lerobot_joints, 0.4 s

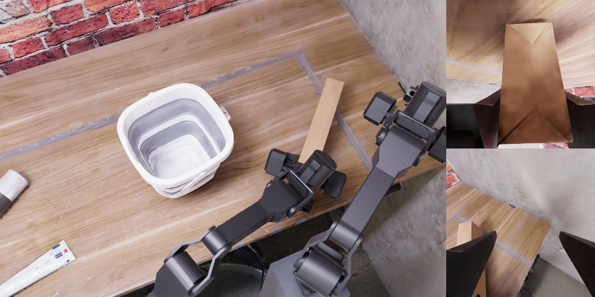R joints -60 67 71 -44 0 1, 174 -544 268, 39 -66 -64, -86 -51 -1, 86. L joints -74 145 124 -20 -21 162, 247 -365 76, 55 -57 -61, 72 69 -1, 42. Camera -144 37 1122, 43 -19 -88, -39 -92 0
{"right_j1.pos": -59.5, "right_j2.pos": 67.1, "right_j3.pos": 71.2, "right_j4.pos": -44.1, "right_j5.pos": -0.3, "right_j6.pos": 0.6, "right_grip.pos": 100, "left_j1.pos": -73.5, "left_j2.pos": 144.8, "left_j3.pos": 124.5, "left_j4.pos": -20.3, "left_j5.pos": -21.2, "left_j6.pos": 162.2, "left_grip.pos": 49}

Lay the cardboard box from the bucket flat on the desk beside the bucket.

{"right_j1.pos": -59.5, "right_j2.pos": 67.1, "right_j3.pos": 71.2, "right_j4.pos": -44.1, "right_j5.pos": -0.3, "right_j6.pos": 0.6, "right_grip.pos": 100, "left_j1.pos": -73.6, "left_j2.pos": 145.0, "left_j3.pos": 123.1, "left_j4.pos": -18.7, "left_j5.pos": -21.4, "left_j6.pos": 162.2, "left_grip.pos": 29}
